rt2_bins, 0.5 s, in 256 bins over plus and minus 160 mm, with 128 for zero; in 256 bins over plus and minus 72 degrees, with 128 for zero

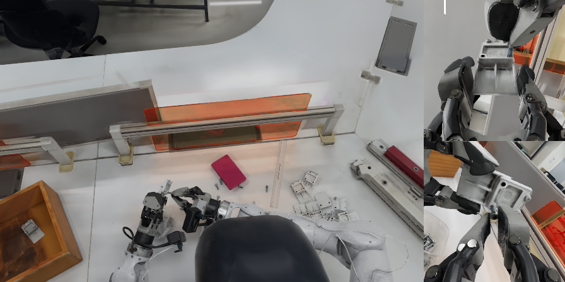R 447 137 268, 44 90 6, 69 -38 62, 8. L 436 181 278, 87 -43 26, 19 -20 -96, 48. Camera 59 38 1257, 50 -3 -87, -10 -99 -2

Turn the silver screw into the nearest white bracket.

0 128 128 131 116 134 125 255 128 128 128 128 128 128 246
